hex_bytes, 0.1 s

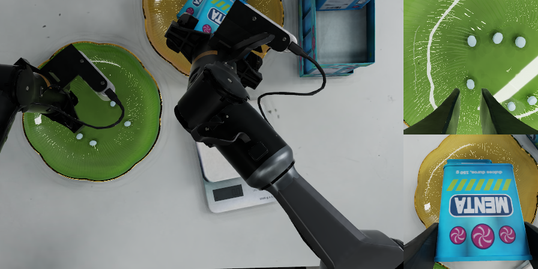R 6 660 145, 3 87 50, 85 24 -47, 79. L -253 757 64, 3 100 1, 68 -1 -73, 19. Camera 805, -2 100 0, 100 2 0

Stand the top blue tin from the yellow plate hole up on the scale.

7CD8437CA7EF7758C2425800800800800800800CDD
